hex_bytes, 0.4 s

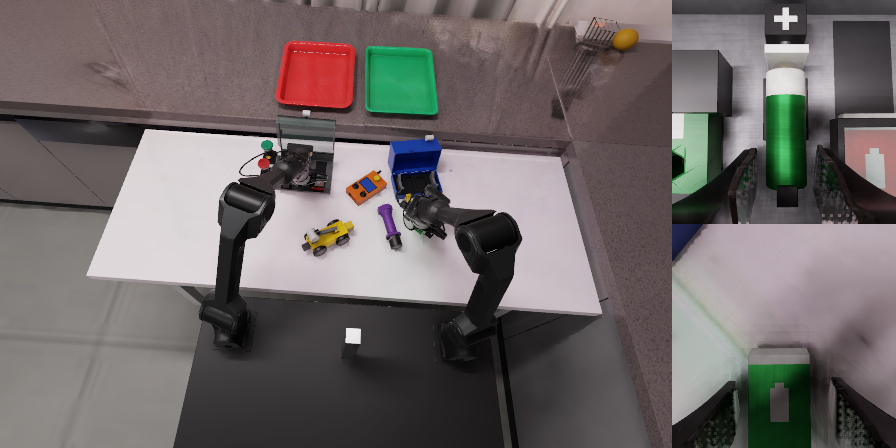R 296 976 504, 30 91 29, 70 -1 -71, 51. L -81 969 655, 3 91 41, 100 1 -9, 33. Camera 995, 2 89 46, 100 -2 0

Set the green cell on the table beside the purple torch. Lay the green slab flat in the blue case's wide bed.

8007FA8008008008007AA7ED7FE81B7FE7F07F6AD2
